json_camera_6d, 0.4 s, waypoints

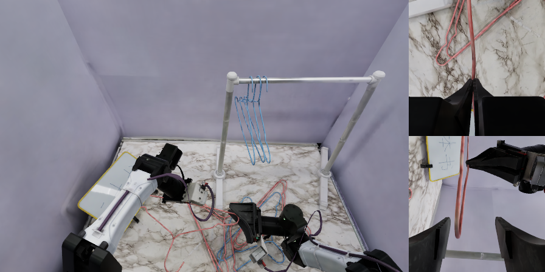R 95 258 717, -100 -6 7, -2 -59 -81, 63. L -78 230 747, 49 61 63, -26 79 -56, 3. Camera 896, 1 -69 -72
{"right": {"position": [0.095, 0.258, 0.717], "rotation": [-0.092, 0.808, -0.582, -0.024, -0.586, -0.810], "gripper": 0.063}, "left": {"position": [-0.078, 0.230, 0.747], "rotation": [0.834, -0.114, -0.540, -0.257, 0.786, -0.563], "gripper": 0.003}}

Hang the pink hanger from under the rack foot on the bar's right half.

{"right": {"position": [0.092, 0.274, 0.725], "rotation": [-0.055, 0.779, -0.625, -0.045, -0.627, -0.778], "gripper": 0.063}, "left": {"position": [-0.078, 0.230, 0.747], "rotation": [0.834, -0.115, -0.540, -0.257, 0.785, -0.564], "gripper": 0.000}}
